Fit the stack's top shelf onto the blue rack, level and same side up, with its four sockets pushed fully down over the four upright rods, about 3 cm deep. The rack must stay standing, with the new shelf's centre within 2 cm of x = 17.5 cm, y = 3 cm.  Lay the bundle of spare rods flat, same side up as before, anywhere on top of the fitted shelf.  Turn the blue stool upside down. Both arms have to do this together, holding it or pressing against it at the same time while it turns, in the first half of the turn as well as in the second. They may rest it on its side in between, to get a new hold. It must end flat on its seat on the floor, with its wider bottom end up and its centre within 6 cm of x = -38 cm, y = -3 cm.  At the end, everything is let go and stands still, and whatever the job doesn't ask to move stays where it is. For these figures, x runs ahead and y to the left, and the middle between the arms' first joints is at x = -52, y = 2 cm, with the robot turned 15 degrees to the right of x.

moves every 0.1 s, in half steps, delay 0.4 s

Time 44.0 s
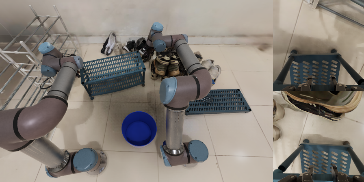C556 R508691458472596504529513405035 L380691418519596519470487594035

R491508496 L514504505498500496500
R491508496497498500500 L514504505
R491508496 L514504505496502495500
R491508496496498499500 L514504505
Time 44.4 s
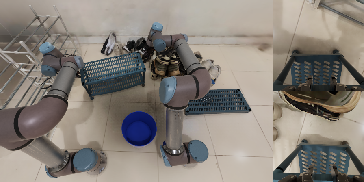C556 R508692457472596502530511405035 L380692418519597517470489595035

R491508496 L512506504496502495500
R489506495496498499500 L512504504
R489506495493498500500 L512504504496500495500
R489506495493498500500 L510504502
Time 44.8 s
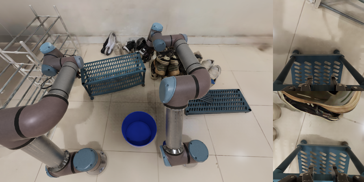C556 R508693457473596501530510405035 L380693418520597516470490595035

R487506494 L510502502
R487506494 L510500502
R487502494 L510500502
R489502495 L510498502
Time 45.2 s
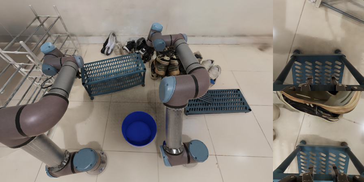C556 R509694458473596500530508405035 L380694418520597514470492595035

R489500495 L510498502
R489500495 L510498502
R489500495 L510498502
R489500495 L510498502
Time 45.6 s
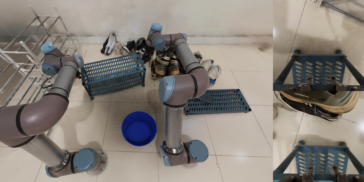C556 R509695458473596498530506405035 L380694418521597514470493595035

R486504495 L509500504497502498500
R486506495496500499500 L508504506
R485510497 L507506507493502495500
R485510497493500500500 L507506507493502495500
R483510496493500500500 L505508506493500495500
R485510497493498500500 L505506506493500495500
R485508497494498498500 L508506506495500497500
R485508497 L508504506
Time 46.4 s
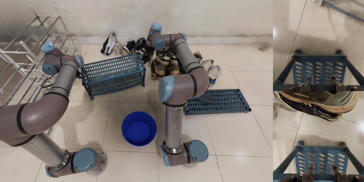C556 R508695458474596497530505405035 L380695418521597512470495595035

R486508495 L509504504
R486508495 L509504504
R486508495 L509506504
R487508494 L509504504
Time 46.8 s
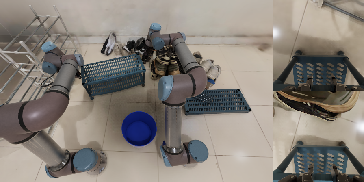C556 R508697458474597494530502404035 L380696419522597509470498595035

R487508494 L509506504
R487508494 L509506504
R486510492 L509508501
R487510494 L509508501
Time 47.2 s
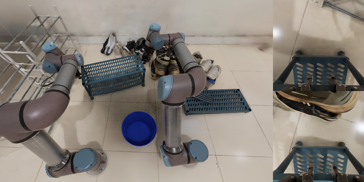C556 R508697458475597494530501405035 L380697419522597508470499595035

R487508494 L509506501
R487508494 L509506501
R487508494 L510506502
R487506494 L510506502
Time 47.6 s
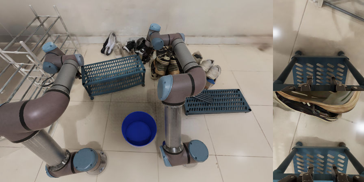C556 R508698458475597494530501405035 L380697419522597508470499595035

R487506494 L510504502
R487504494 L509504501
R487504491 L510504500
R487504491 L510504500
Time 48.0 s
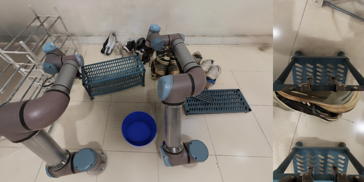C556 R508699458475597494530502405035 L380698419522597509470498595035

R487504491 L510504500
R487504491 L510502500
R489502492 L509502501
R489502492 L509502501
R495502494 L506502499
R498502496 L501502498
R510500500 L492500494
R520500502 L483500493
R526474494 L484480484
R534448487 L486458478
R536418476 L493432471
R535396468 L501410464
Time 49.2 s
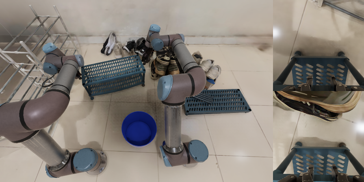C556 R508699458475597493530501405035 L379698419522597509470498595035

R562404453 L513400450
R590416438 L522396437
R628440421 L531396421
R657460408 L540396408
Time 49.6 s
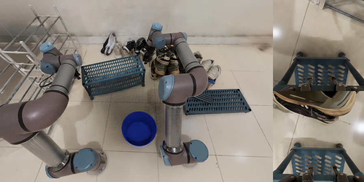C556 R511695457475596493530501405035 L378695417523597508470499595035

R679474398 L544398399
R692482393 L548402392
R699488390 L542416405
R703490388 L536430418
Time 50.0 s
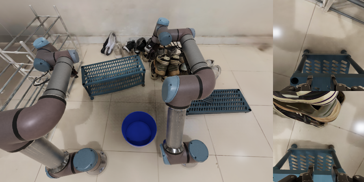C556 R521685450474596493530501405035 L380683410523597509470499595035

R700496389498506499500 L526452442
R700502389498510496500 L516470463
R696514391497518493508 L510484478
R692526393498526489508 L505492489
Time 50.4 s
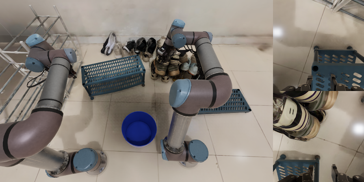C556 R543682438474596493530501405035 L385671399523597509470499595035

R688540395499538484518 L503496492
R686554398498548482518 L502498494
R682564400498556479524 L501500496
R681570402497562476519
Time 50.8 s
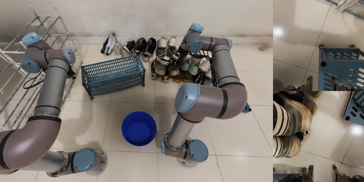C556 R568682425475597493527500404035 L387666394523597509470498595035

R679574401497566476525
R678576402497568476519
R678578402498568474526
R678578402498568474521
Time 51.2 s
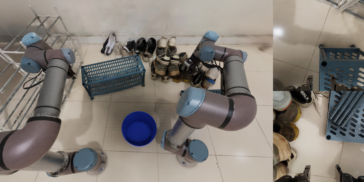C556 R590688413481598497509498400051 L387666393523597509470499595035

R654568415497560476521
R630556425497550481515
R590538448498534486511
R556524466499522492500
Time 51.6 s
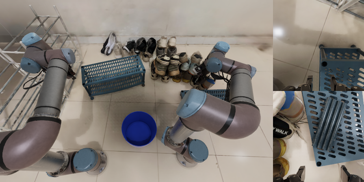C556 R612697402490600500481498402070 L387666393523597509470499595035

R531512480499512494500
R515506489500506497500
R509502494
R505500496
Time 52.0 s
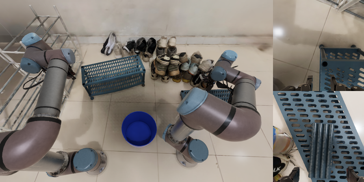C556 R628704393498600500460499408086 L388666393523597509470499595035

R502500497
hold
hold
hold
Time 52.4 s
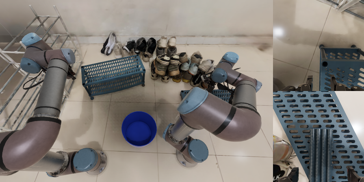C556 R630705392500600500457500410087 L388666393523597509470499595035

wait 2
R503516500
R504532501
R506562502
R505588503
R505604503
R505612503500502500500
R503608502
R503602502
R502590501
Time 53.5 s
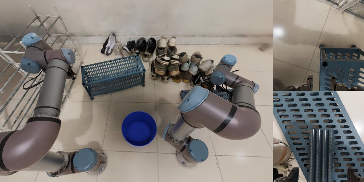C556 R631712392500600500456500410087 L388666393523597509470499595035

R500582500
R500568500
R500556500
R500544500
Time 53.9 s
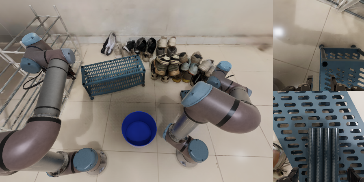C556 R632724392500600500456500410087 L388666393523597509470499595035

R500534500
R500522500499500502460
R500514500499500502460
R499508502499500502460
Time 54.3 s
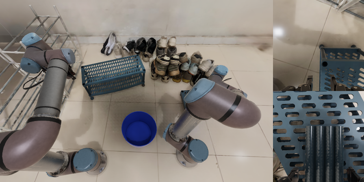C556 R632733392500600500456500410087 L388666393523597509470499595035

R499504502
R499502502500500500464
R499502502500500500475
R497500500500500500475
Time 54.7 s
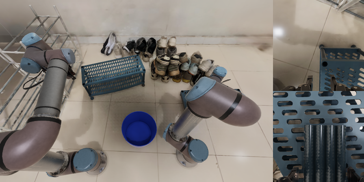C556 R632736392500600500456500410084 L388666393523597509470499595035

R497500500500500500475
R497486500
R497472500
R481442503
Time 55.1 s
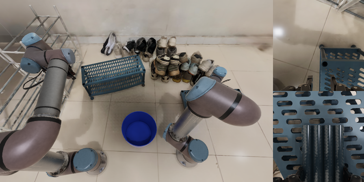C556 R632736392500600500455500410069 L388666393523597509470499595035

R464414509
R433386516
R407368521
R388354524
R375348525
R370346526
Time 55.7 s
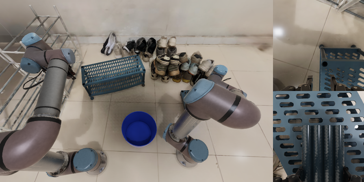C556 R630730392500600499455500411069 L388666393523597509470499595035

R365344525
R363346529
R360348529
R354362534502494501490
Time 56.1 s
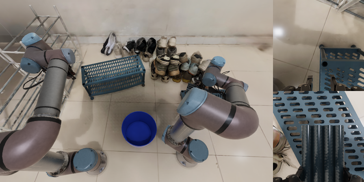C556 R618714395500600499455500411069 L388666393523597509470499595035

R349374538502490501490
R339398546502484501490
R330418554500480500490
R319446564499474502490
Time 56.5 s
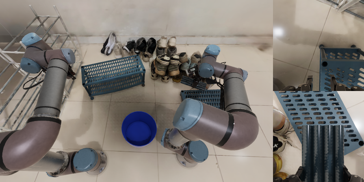C556 R601695398500600499455500411069 L388666393523597509470499595035

R309468571499468502490
R301486578499464502490
R296498582499460502490
R292504584500460500490
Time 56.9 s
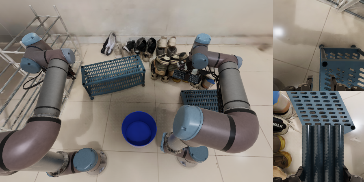C556 R583682404500600500461500408069 L388666393523597509470499595035

R291508586500458500490
R290510587500458500490
R290512587500458500490
R290512587500458500490
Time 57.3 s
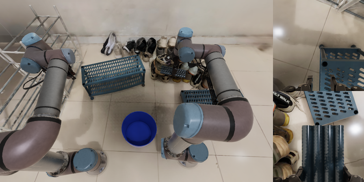C556 R560679413500600500474500403069 L388666393523597509470499595035

R290514587499458502490
R291514586499456502490
R291514586499456502490
R291514586499456502490
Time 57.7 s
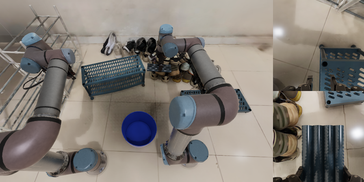C556 R535680424500600500491500400069 L388666393523597509470499595035

R291516583500458500490
R313526572500464500490
R334538560500468500490
R376558538500478500490
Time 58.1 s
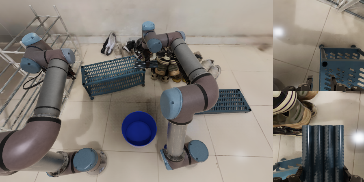C556 R511681434500600500509500400069 L388666393523597509470499595035

R409574522500484500490
R442572510500490500490
R463566504
R478552500
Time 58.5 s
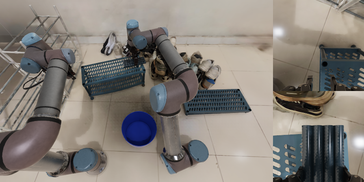C556 R488684444500600500524500403069 L388666393523597509470499595035

R488540499
R494528498
R496518499
R498512499
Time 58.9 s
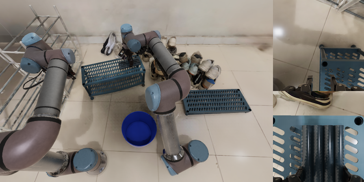C556 R479692446500600500529500404069 L388666393523597509470499595035

R498508499
R498506499
R498504499
R498504499
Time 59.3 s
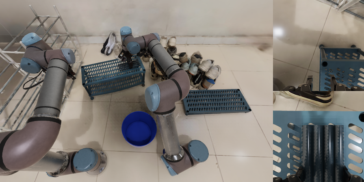C556 R479695446500600500529500404069 L388666393523597509470499595035

R498504499
R498502499497500500519
R498502499497500500519
R498502499497500500519
R497500500500500500519
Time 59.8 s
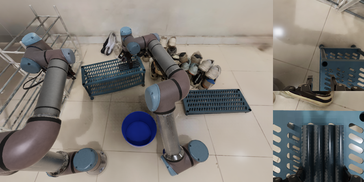C556 R479696446500600500529500404069 L388666393523597509470499595035

R497486500500500500519
R499466502
R504436498
R509414494
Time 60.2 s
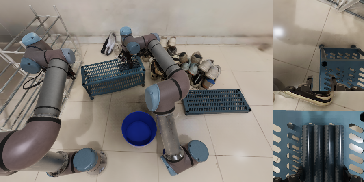C556 R479696445501600499530499405076 L388666393523597509470499595035

R533400477
R556390461
R582384445
R599384432
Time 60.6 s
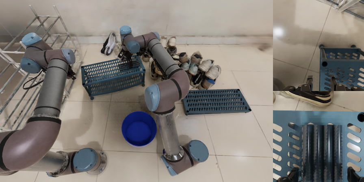C556 R478693445500600499530499405087 L388666393523597509470499595035

R594400436
R585414442
R559440458
R538462473
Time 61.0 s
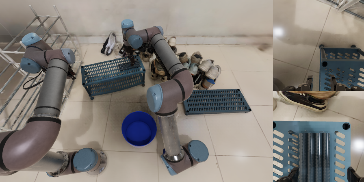C556 R484681441500600499530499405087 L388666393523597509470499595035

R522478486
R512488494
R507492497
R504494498
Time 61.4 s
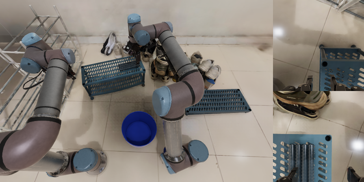C556 R494671434500600499530499405087 L388666393523597509470499595035

R503494500
R503494500
R502496501
R502496501
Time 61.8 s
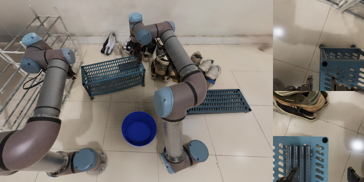C556 R496669433500600499530499405087 L388666393523597509470499595035

R502496501
R502496501
R500496500
R500496500
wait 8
L493476493497494500500
L486454488497488500500
L472412478495476504500
L461380468494466505500
L451356461494458505500
L448340456491452506500
L444334454491450506500
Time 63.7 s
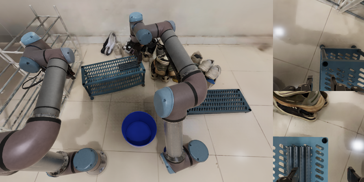C556 R496668433500600500530500404087 L387664392523597508468500595035

L444332451491450506500
L435342450491450506506
L429348448491450509506
L417366444491450509507
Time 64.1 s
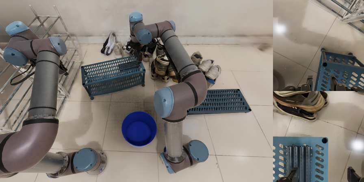C556 R496668433500600500530500404087 L382648388519598509453501588035

L408380443491448509507
L393402440491448506500
L381418436491448506500
L365440435491450506500
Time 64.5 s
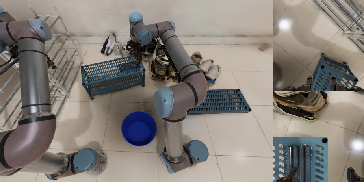C556 R496668433500600500530500404087 L374628382515599508436503577038

L353458431491450506500
L342472429490450508500
L336482427490450508500
L334490427490448508505
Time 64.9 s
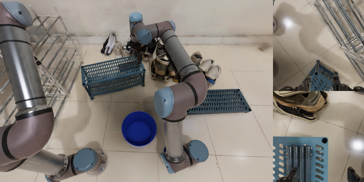C556 R496668433500600500530500404087 L362616375510599507421503561042

L334494430490448508505
L342506436493448507507
L351516445493450507507
L364532454493456507500
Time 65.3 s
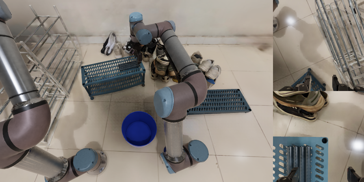C556 R496668433500600500530500404087 L344611367506600505410503543042

L376546464494462505500
L385556473495474504500
L391562478496482502500
L407558483497490500500
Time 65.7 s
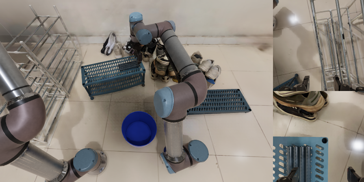C556 R496668433500600500530500404087 L324612359502600502403502523048

L422552487
L445536491
L465524495
L481514496
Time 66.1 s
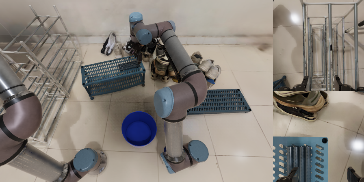C556 R496668433500600500530500404087 L310617355500600500400500510049

L490508498
L493506500
L496504499
L497504500
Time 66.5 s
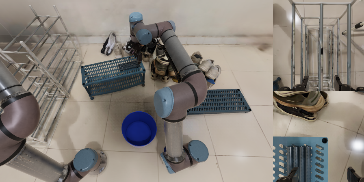C556 R496668433500600500530500404087 L303622354500600500400500508049

L497504500
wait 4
L502516501
L503532502
L506558502
L510576502
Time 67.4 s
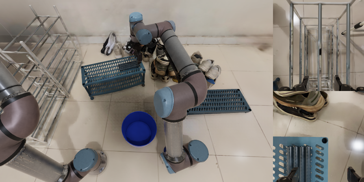C556 R496668433500600500530500404087 L302623354500600500400500508049

L512592504
L513600502
L512592501
L509584501
